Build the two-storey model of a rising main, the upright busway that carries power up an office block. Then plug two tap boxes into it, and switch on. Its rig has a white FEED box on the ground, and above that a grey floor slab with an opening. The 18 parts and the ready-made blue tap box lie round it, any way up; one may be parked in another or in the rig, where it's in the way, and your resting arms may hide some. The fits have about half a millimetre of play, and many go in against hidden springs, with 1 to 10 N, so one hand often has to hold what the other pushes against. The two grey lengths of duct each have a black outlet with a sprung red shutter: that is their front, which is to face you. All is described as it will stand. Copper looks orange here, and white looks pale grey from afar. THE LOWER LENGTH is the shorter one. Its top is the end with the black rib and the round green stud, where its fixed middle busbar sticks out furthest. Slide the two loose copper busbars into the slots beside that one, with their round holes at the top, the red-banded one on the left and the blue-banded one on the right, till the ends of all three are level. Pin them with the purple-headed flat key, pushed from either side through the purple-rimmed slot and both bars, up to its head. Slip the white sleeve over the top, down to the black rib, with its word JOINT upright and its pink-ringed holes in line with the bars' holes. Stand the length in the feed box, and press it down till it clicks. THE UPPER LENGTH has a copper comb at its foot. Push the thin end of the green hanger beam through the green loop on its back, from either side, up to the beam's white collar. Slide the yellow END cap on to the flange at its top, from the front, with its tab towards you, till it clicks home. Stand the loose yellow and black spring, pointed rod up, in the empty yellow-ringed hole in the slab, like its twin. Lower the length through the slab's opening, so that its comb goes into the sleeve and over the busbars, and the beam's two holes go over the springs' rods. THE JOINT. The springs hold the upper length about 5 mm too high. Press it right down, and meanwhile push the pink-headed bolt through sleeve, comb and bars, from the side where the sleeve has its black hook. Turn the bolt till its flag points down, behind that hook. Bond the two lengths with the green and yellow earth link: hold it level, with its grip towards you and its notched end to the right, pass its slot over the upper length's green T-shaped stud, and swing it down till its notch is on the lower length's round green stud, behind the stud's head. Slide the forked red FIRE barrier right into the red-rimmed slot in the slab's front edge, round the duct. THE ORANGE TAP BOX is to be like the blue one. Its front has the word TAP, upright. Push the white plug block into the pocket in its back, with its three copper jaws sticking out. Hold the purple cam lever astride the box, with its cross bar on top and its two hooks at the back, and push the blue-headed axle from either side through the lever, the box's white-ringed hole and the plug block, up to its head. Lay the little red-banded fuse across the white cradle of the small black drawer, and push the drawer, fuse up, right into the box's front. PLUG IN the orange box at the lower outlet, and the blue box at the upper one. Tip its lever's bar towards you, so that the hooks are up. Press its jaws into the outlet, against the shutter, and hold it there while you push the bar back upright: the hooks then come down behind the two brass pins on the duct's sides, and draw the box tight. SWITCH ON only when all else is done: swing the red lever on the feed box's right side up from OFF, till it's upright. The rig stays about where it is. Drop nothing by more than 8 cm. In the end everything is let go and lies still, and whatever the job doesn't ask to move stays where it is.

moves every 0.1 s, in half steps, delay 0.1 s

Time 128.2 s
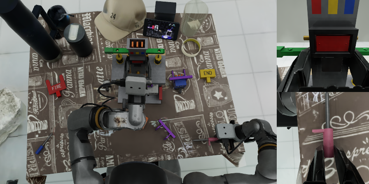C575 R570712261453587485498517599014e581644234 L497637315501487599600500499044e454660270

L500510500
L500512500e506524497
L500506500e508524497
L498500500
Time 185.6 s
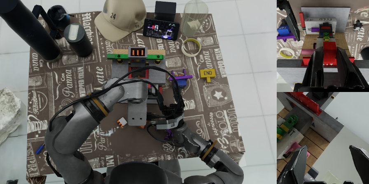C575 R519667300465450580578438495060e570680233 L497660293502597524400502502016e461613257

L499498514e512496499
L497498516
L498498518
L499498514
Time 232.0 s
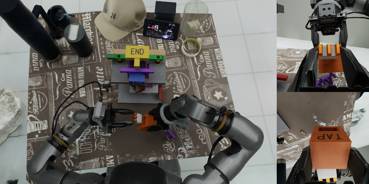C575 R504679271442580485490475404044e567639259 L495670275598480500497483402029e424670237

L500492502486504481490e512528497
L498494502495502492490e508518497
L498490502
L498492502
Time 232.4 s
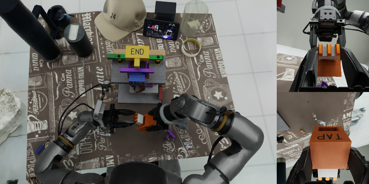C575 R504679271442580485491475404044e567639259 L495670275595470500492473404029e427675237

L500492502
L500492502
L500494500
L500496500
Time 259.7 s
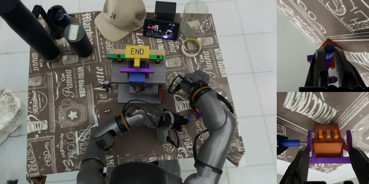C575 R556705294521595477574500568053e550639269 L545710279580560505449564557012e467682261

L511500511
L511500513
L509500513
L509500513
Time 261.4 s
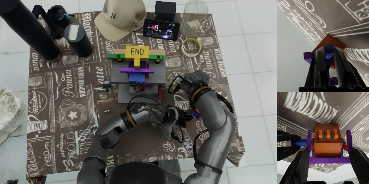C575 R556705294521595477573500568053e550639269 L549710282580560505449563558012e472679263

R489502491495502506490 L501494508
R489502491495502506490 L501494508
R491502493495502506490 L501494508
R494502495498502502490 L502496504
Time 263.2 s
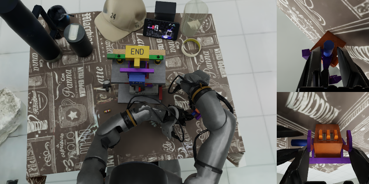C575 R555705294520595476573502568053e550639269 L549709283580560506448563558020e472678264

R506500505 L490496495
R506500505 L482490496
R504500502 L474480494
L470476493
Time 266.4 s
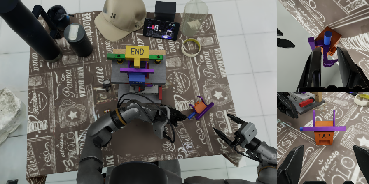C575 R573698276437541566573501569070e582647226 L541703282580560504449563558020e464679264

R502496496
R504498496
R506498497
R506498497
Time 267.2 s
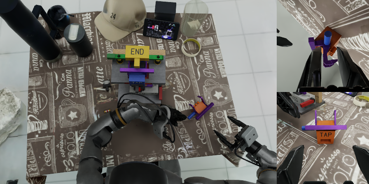C575 R573698275438539568574500568070e582647226 L541703282580560504449563558020e464679264

hold
hold
R489516511500500500490
R478534524500500500490
R467548529500496498494
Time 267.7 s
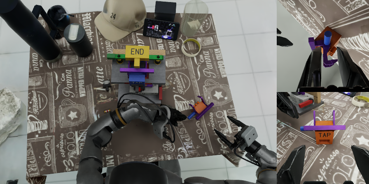C575 R572699276438538569575500567063e582648226 L541703282580560504449563558020e464679264

R466554527
R468554527
R468554527
R480536518
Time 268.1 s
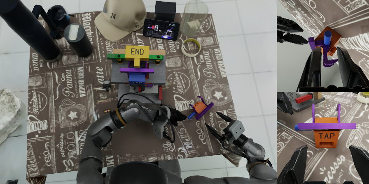C575 R566708282438538568574500567060e582655229 L541703282580560504449563558020e464679264

R480524520
R478518524
R470520525
R481516516
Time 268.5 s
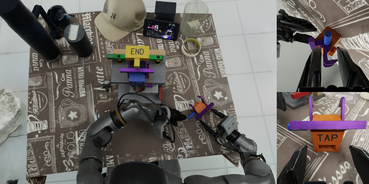C575 R563712286438539568574499567060e581659231 L541703282580560504449563558020e464679264

R483512513
R483510513
R481510514
R483510515
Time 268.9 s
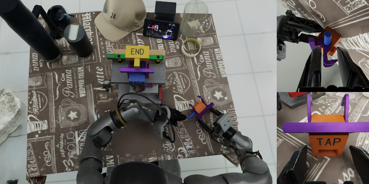C575 R561714288438540568574500567060e580661232 L541703282580560504449563558020e464679264

R483508515500498500500
R485506511
R485504509
R483504511
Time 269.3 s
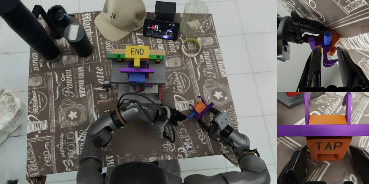C575 R560715290439540568574499567060e579662233 L541703282580560504449563558020e464679264

R485504509
R488502505e498508496
R492500503502498500460
R491496507502498502460
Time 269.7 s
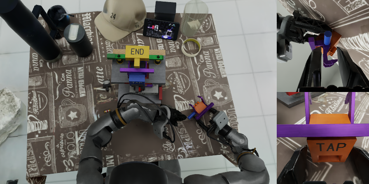C575 R559716290439541568574500567060e579663234 L541703282580560504449563558020e464679264

R489494509504498502460
R491494507504498502460
R494496505504498500460
R495496506502498500460
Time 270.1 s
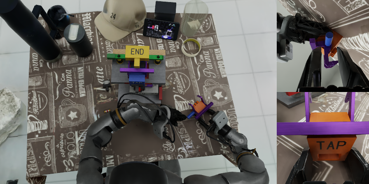C575 R558716290439540568574500567044e579663233 L541703282580560504449563558020e464679264

R498496504
R500496504
hold
hold
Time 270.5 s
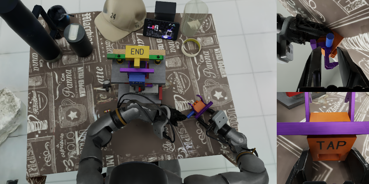C575 R558716291438540568574500567044e579663233 L541703282580560504449563558020e464679264

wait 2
R500480500 L484494501493490487480
R500458500 L466490503486482473480
R480446500505500506490 L435474504480476458493
R458446500511500515490 L415462505480476450500
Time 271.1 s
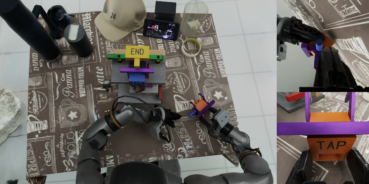C575 R559711291439540568574499567044e580659233 L536704282584553507451572549000e458682259

R430450500508504519490 L395454505479474446500
R416450501504510520490 L387448504479474444500
R390464498494512518490 L381446506479474444500
R372476495486516517490 L379446508481474444500
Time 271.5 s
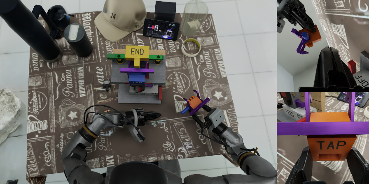C575 R548702293439531573578503563044e581654232 L515700283594528517468590528000e441685246

R360486494485518511490 L377448507479474446500
R358492494485522507490 L373454509477474446500
R368498497488526503490e475578538 L371456509477472446500
R384498500494528499490e456596544 L373460509475470444500
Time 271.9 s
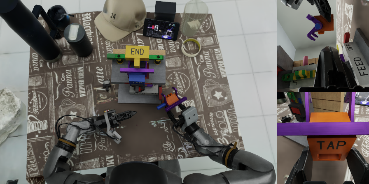C575 R525700294449533579586513550044e579658237 L492693284595502531495599511000e430681233

R407496506499530494490 L393466509475470446500
R423498507501532490490 L411472510474470448500
R437504505501532488490 L447484505485482469500
R446512503501532486490 L474492504493492485500
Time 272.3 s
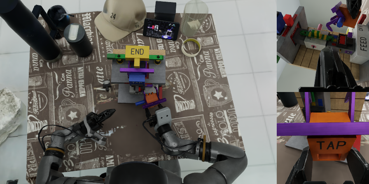C575 R509701295464537586593512534044e570673245 L476689285586481547523597498000e427679227

R464516503502530480490 L490498499
R472516500500524480490 L494500499
R484508499501514486490e455532492 L496502500
R488502497501506492490e473526484 L496502500
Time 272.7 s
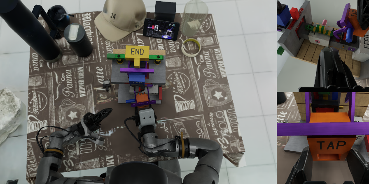C575 R501704295484540590599504516044e555682250 L473688286583476551529596497000e427679226

R490490499
R490484501506498503490
R488488499504498504490
R488490497504498504490
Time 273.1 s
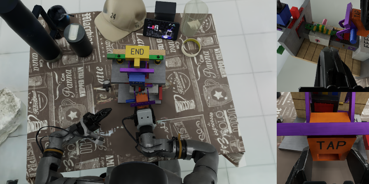C575 R502705296490542590599499512044e552685248 L472688286583477551529596497000e427679226

R488490497
R490492497
R492496497
R496496498
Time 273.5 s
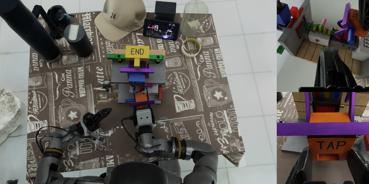C575 R501704296489540591599499512044e552685248 L472688286583477551529596497000e427679226

R498498498
hold
hold
hold
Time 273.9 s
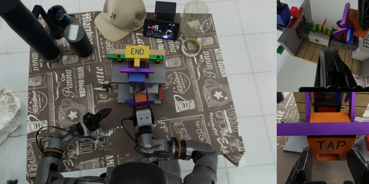C575 R500704295488540591599500513044e552685248 L472688286583477551529596497000e427679226

R501500506
R501498510498500498490
R503498512
R505502514
R505504514e499508490
R503504514e497510488
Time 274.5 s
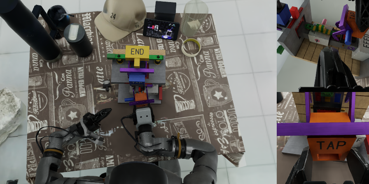C575 R500703297489540591599500513044e552685249 L472688286583477551529596497000e427679226

R505502512
R503496510
R502500504
R498500502
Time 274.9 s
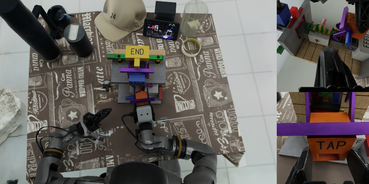C575 R501704298489541591599499512044e551686247 L472688286583477551529596497000e427679226

R496500504
R494500503500504500490e485512491
R494500503e483514488
R496498504502512498490
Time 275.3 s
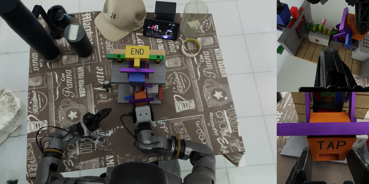C575 R500704298490541590599500512044e550687246 L472688286583477551529596497000e427679226

R495500506502516498490
R494502503500520498490
R496502504500520498490
R498502504500516500490e466516479
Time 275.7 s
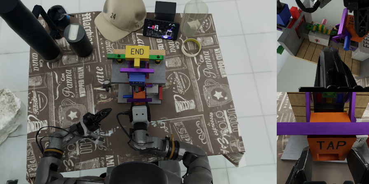C575 R499704298497541591600499504044e545689245 L472688286583477551529596497000e427679226

R501500506500510500490e474514478
R505498510
R505496514504502496490
R501498512
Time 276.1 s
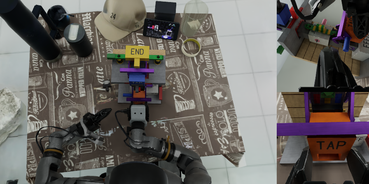C575 R498704299503541591600500496044e540691242 L472688286583477551529596497000e427679226

R505496514e491504491
R503496512e491506489
R505496508
R502498504
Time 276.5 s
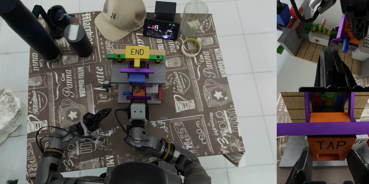C575 R498704301503541591600499497044e539692241 L472688286583477551529596497000e427679226

hold
hold
L513504507
L525510514
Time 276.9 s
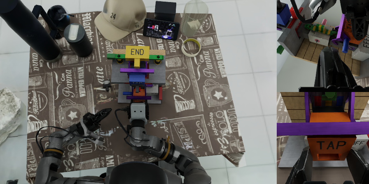C575 R498704301503540591600499497044e539692241 L472688286583477551529596497000e427679226

L532512521
L532512521
Re489506487 L534514521
Re489506485 L534514521
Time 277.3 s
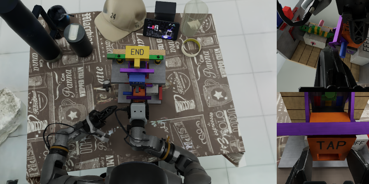C575 R498704301503540591600499497044e539692241 L478690289583476551529595496000e429682229

L536514521
L536516521
L536516521
L536516521500500500500
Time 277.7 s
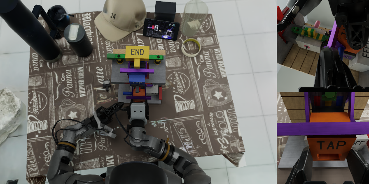C575 R498704301504540591600499497044e538693239 L484692293582476551530595496000e433685232

L525506518
Re489506485 L515498515
Re489506483 L507488515
L505482516
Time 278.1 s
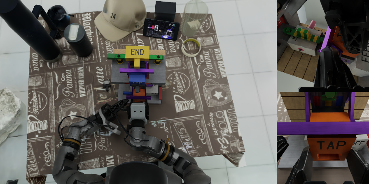C575 R498704301504540591600499497044e538693239 L487693296583477551529595496000e435687235

L504482518
L504484518
L503486516
R498500498 L501490514502498500500
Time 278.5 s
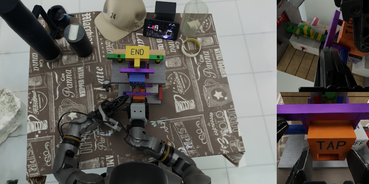C575 R498704301503540592600498497044e537693238 L487691298582477552529595496000e436686237

R496502498 L499492514
R496502496500498502490 L499490516
R496502496 L496488520502496498500
R496502496 L494488524504494498500
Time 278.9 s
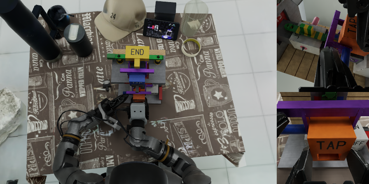C575 R499704301504540592600498497044e537693237 L487690300583477551529596495000e436686238

R496502496e491504485 L494486526504492498500
R496502496e491504485 L492486527504490498500
R496504496 L496488518504494498500
R498504496 L495490516504494498500
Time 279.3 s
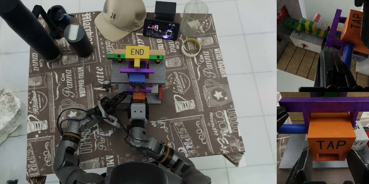C575 R498704301503539592600500497044e536694236 L487690301582477552530595496000e436685240

R498504496 L497490516504494500500
R498504496 L497490516504494500500
R496504498 L499492510504496500500
R496504498 L501492506
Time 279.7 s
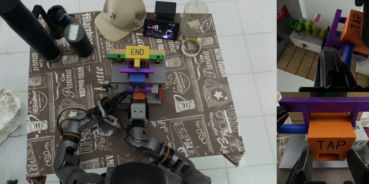C575 R498704301503539592600500497044e536694236 L487690301582477552530595495000e436686240

R498504496 L502492504504498500500
R498504496 L504494500502500500500
R496504498 L506494497
R496504498 L509496493502502500500
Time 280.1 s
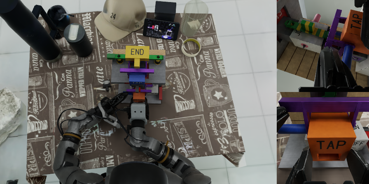C575 R498704301503540592600499497044e536694236 L487690301582477552530595496000e436686239

L506494495
L504494498
L504494500
L504494500
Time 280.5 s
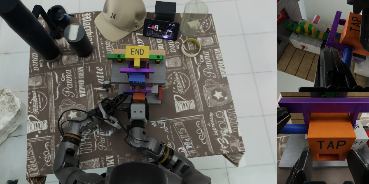C575 R498704301503540592600499497044e536694236 L487690300582477552530595495000e436686238

L504494500
L504494500
L502494500
L502496500
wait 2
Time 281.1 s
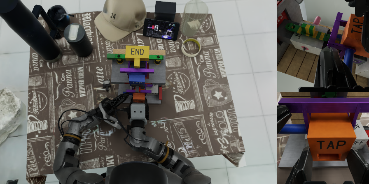C575 R498704301503540592600499497044e536694236 L488689300582476552530595496000e436686238

hold
hold
R502498500 L491502489
L480506478
L472502471497512514540
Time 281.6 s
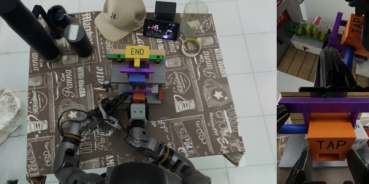C575 R498704301503540592600499497044e536694236 L487689299582476552530595496000e435685238

L472494471496524526540
R500498500500502502514 L468490473490534545540
R502498502500502502514 L466496473487540559521
R500498502500502502512 L460510472481540575508
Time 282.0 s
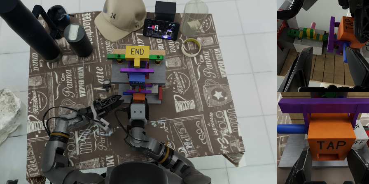C575 R498704301503540592600499497050e536694236 L481688296592497539507599492047e429677240

L458522474479538584500
Re502498504 L470522479483522555500e494446524
R501494492 L470530481483512559500
R499492484 L463538485483510577500
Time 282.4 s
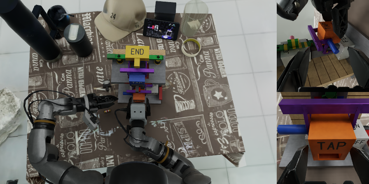C575 R498704301504540591600500496057e536694236 L476689292589541518460591489051e426663247

R499494484e504500496 L473522492489508557500e499454512
R499498492e508498505 L487520491488502523500e501484506
R497494484 L479532492488498541500
R497494486e506500501 L482520498493496538500e502478504
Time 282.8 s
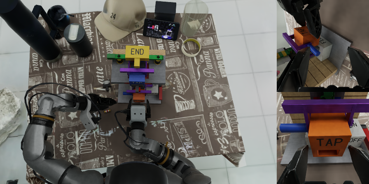C575 R499703299504540591600500496057e536694236 L472693291572569510433573488051e426656249

R497496490e507498507 L488510499494496522500e500488500
R500496482 L478524496490496541500
R499494484 L470538499488492571500
R499496490 L468550497484486591500
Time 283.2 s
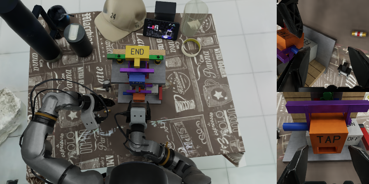C575 R498702296504540592600500496057e537694236 L469697290551585508416552486051e427653251

R500500496 L470558493481480585500
L472554494481478575500
L478534498488482543500
L482514504496488522500
